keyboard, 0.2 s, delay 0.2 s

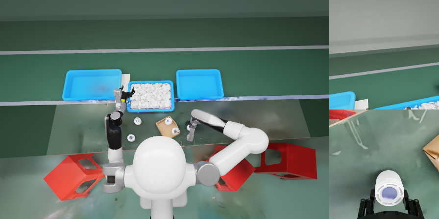R 216 1223 280, 0 100 0, -96 0 29, 52. L -254 1006 496, 14 27 95, 99 0 -15, 69. Camera 1273, 0 95 32, 100 -1 0

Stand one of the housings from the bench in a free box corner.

R> a3 r21 x40
